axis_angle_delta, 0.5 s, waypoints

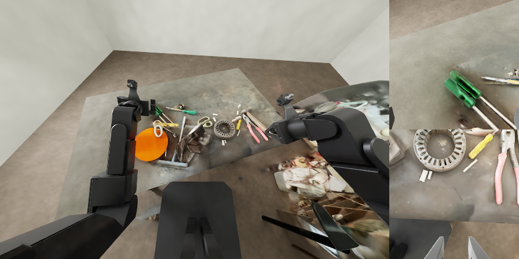R 415 -257 251, 39 15 -91, 35 -94 0, 20. L 594 276 217, 86 10 -50, 2 -99 -16, 99. Base. Camera 219 25 604, 50 0 -87, 0 -100 0

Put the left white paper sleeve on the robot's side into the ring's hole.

right position: 0.0 0.0 0.0; rotation: -0.13 0.91 -0.38 0.9; gripper: 2.0
left position: 0.1 -0.1 -0.1; rotation: 0.27 0.80 0.53 0.1; gripper: 9.9
base: 2.5 0.2 0.4
